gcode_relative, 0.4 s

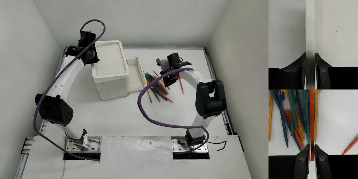R 363 -197 84, 31 22 -92, 54 -84 -2, 7. L 415 254 262, 69 18 -70, 25 -97 0, 15. Camera -175 12 950, 50 0 -87, 1 -100 0

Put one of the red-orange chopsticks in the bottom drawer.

T1 G91 G1 X26.1 Y31.0 Z13.1 A1.1 B-0.2 C-5.9 S0.0
T2 G91 G1 X0.0 Y0.0 Z0.0 A0.0 B0.0 C0.0 S0.0
